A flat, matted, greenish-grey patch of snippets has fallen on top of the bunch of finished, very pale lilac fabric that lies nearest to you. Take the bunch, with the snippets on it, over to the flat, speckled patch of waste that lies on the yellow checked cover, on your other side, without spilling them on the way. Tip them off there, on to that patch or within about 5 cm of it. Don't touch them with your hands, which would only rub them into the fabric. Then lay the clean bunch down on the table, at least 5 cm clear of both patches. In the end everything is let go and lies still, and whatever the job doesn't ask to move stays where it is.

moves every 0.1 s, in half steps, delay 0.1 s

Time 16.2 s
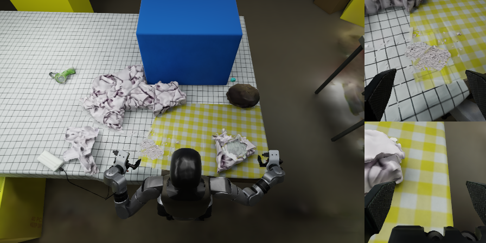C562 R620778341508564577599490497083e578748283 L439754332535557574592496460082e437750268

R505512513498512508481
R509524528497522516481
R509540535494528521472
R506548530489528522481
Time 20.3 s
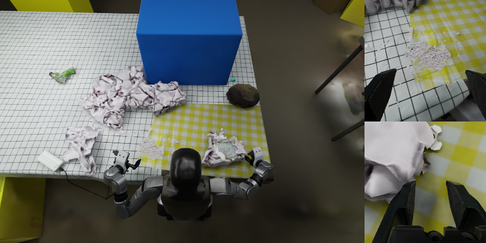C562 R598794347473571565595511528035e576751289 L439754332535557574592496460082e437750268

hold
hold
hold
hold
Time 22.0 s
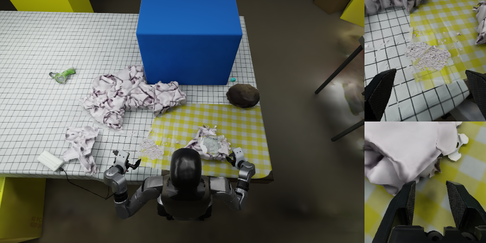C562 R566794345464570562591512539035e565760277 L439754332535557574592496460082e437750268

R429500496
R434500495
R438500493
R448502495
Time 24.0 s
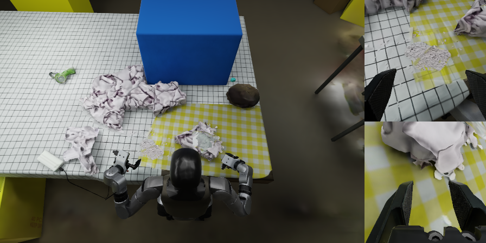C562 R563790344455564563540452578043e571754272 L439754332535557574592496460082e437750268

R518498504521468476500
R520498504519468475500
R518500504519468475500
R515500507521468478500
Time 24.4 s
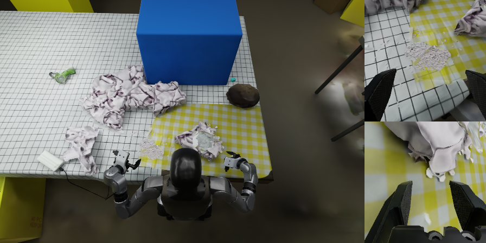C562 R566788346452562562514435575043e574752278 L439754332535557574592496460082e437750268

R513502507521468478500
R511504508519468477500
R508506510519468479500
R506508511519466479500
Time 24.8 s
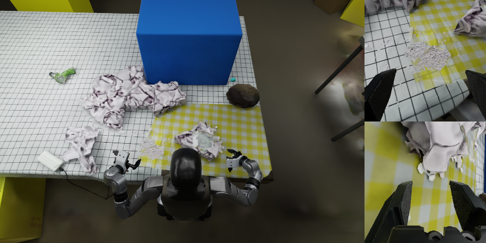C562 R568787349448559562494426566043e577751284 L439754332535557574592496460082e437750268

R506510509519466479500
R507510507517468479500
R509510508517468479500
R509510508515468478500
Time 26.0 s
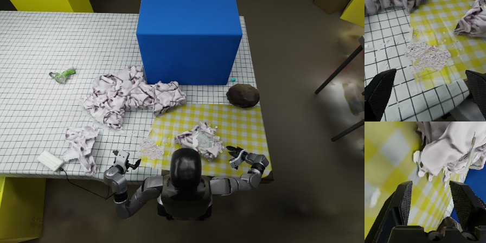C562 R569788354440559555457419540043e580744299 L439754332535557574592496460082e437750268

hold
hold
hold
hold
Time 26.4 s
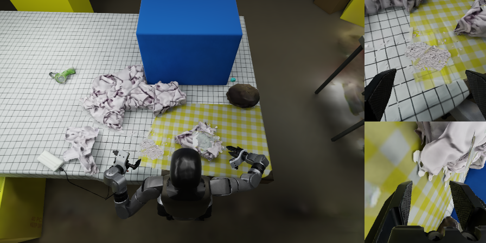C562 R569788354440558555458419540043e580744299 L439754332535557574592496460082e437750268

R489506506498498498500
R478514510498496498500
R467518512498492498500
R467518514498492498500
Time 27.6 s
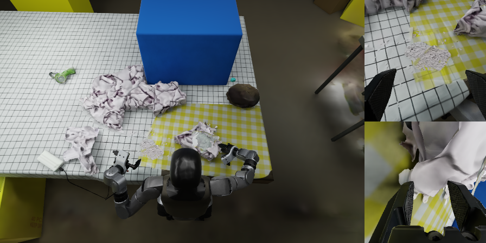C562 R557793361439561550453421539033e575748304 L439754332535557574592496460082e437750268

R485510505498498500489
R487514502498498500491
R488518498496498499486
R489522496494498499489
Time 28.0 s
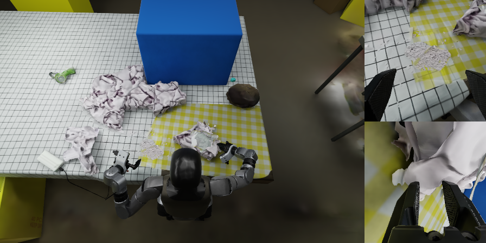C562 R555793363438559551454419537022e575748305 L439754332535557574592496460082e437750268

R489522496495498497479
R489522494495498497479
R487516495495498497490
R487514495495496497500
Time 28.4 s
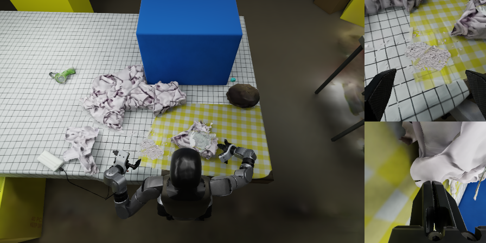C562 R555794364439560551453420538000e574748306 L439754332535557574592496460082e437750268

R487512495
R489512494
R491512492
R491512492
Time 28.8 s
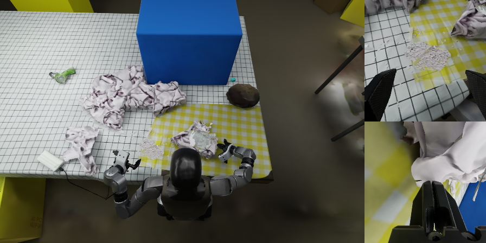C562 R555794364439561551453420538000e574748306 L439754332535557574592496460082e437750268

R491512492
R493510493
R495510493
R497508493
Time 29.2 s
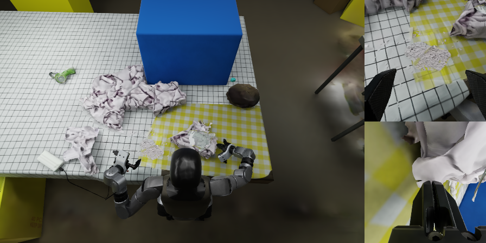C562 R554795364438560551453420538000e574748306 L439754332535557574592496460082e437750268

R497506493
R497504493
R499504496
R499502496
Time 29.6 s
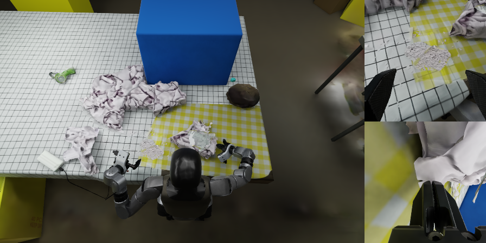C562 R554795364439561550452421538000e574749306 L439754332535557574592496460082e437750268

hold
hold
hold
hold
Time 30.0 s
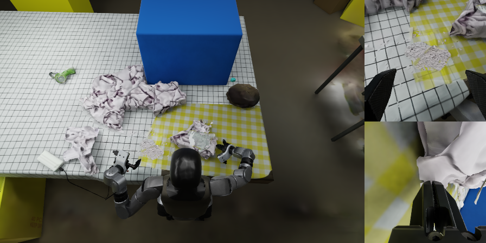C562 R553796363438562549452421539000e574749306 L439754332535557574592496460082e437750268

hold
hold
hold
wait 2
R509496504509492498514
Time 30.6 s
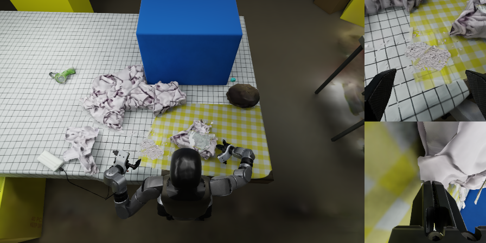C562 R553796363438562549452421538002e574748307 L439754332535557574592496460082e437750268

R518492504517484495509
R518490510524478495514
R517484518528476493509
R512482523526476493516
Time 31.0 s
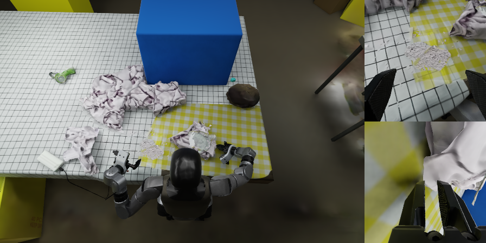C562 R555795363433558546446419522020e574745310 L439754332535557574592496460082e437750268

R510482522524476493512
R509482526526476491517
R507482524526476491512
R507486516518484493506
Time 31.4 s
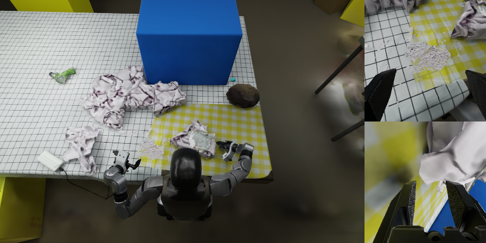C562 R556793367429555544440420504039e572742316 L439754332535557574592496460082e437750268

R506490509509492498500
R503492507506496501500
R502490509
R502490509
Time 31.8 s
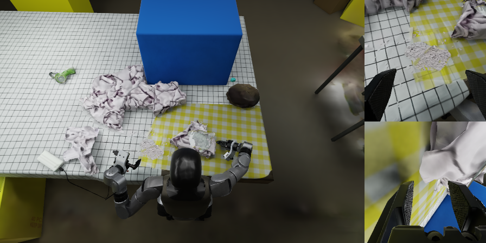C562 R556793366428555542440420502039e571741318 L439754332535557574592496460082e437750268

R500488512506500501500
R502490511
R501494504
hold
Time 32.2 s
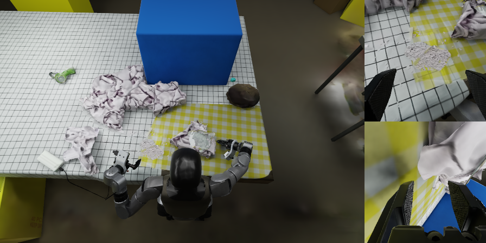C562 R556792367428554544440420500039e570741319 L439754332535557574592496460082e437750268

hold
hold
hold
R493502507
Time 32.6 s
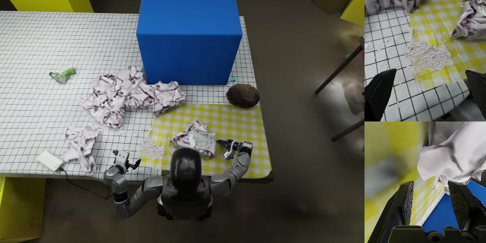C562 R556792367428554543440420500039e570741318 L439754332535557574592496460082e437750268

R482506511498504502500
R475508513
R471504514
R478504508
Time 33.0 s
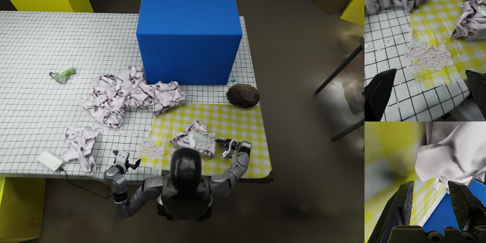C562 R553793369429555544440420502039e570741319 L439754332535557574592496460082e437750268

R489500504
R493498505
R496500501
hold
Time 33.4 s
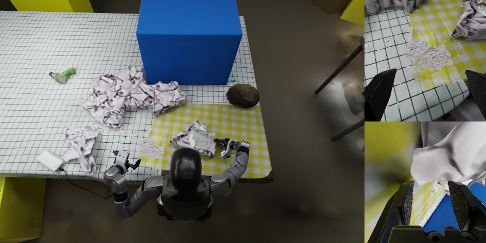C562 R552793370428554544441419502039e569742319 L439754332535557574592496460082e437750268

hold
hold
R497502495500498498494
R496504491500498500494
R489502492500500502491
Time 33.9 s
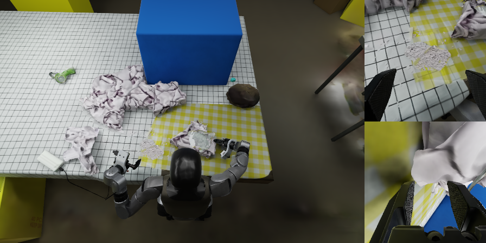C562 R552794369429555543439420501033e570742318 L439754332535557574592496460082e437750268

R487502495500502502494
R484500497502502502492
R482504496500500502494
R482506496500500502491e505496495
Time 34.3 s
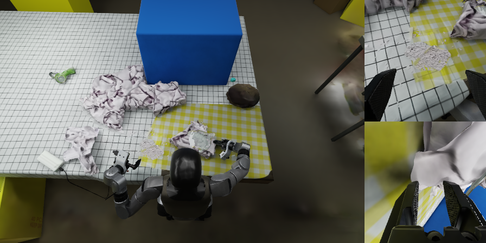C562 R550794368429554544440420500025e572743316 L439754332535557574592496460082e437750268

R485508495498500502493e505496497
R483508492496500501489
R485506495496500501491
R485506495498500502481
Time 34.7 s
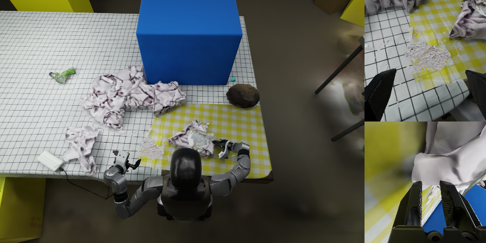C562 R548794368429555544439421500017e573742315 L439754332535557574592496460082e437750268

R487504493497500504483
R489504494497500504485
R489504494498502502486
R491504494498502502486
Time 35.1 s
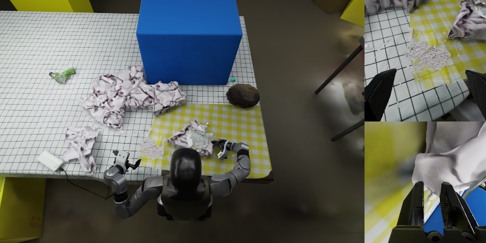C562 R547794368429554544439421500015e573743314 L439754332535557574592496460082e437750268

R493504496
R495504497
R497504495
R496504497
R496504497
R497504495
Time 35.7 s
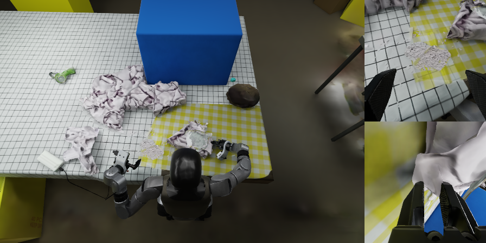C562 R546794368429554545440420500015e573743314 L439754332535557574592496460082e437750268

R498502498
R498502498
R498502498
hold
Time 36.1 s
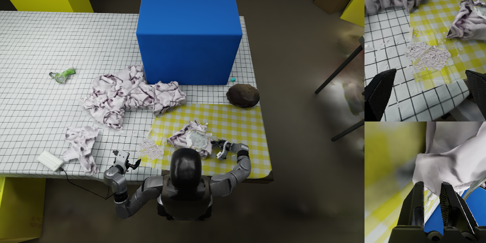C562 R546794368429554545440420501015e573743314 L439754332535557574592496460082e437750268

hold
hold
hold
hold
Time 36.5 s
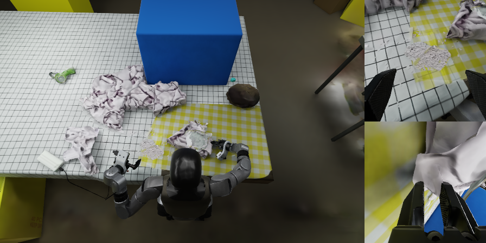C562 R546794368429554545440420501015e573743314 L439754332535557574592496460082e437750268

hold
R499498496496496501490
R499494494491494502490
R500492488488490500490
R504486489490488498490
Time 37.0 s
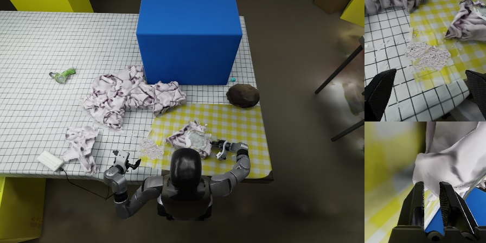C562 R545794365426556537441419503012e572742316 L439754332535557574592496460082e437750268

R500482488492484498490
R497480487494484499491
R490482488498482498491
R484482487502480498491
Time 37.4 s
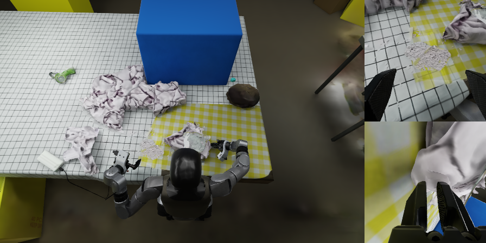C562 R543793362423559526440420503010e572740318 L439754332535557574592496460082e437750268

R480480488506480499491
R476478489506480499491
R470476488508482500491
R464472487506482501491
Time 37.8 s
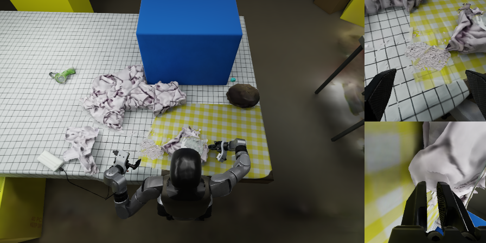C562 R538792357422561514438422494010e573739317 L439754332535557574592496460082e437750268

R461464492507484504491e511480498
R460462494507484504491e508480502
R466466497507488504491
R469470500507490506491
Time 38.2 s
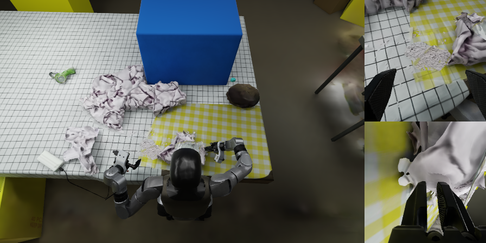C562 R531789353421561505438422488010e574737317 L439754332535557574592496460082e437750268

R482474507507496506491
R493476515509500506491
R496478518509504506491
R498480520509504506491
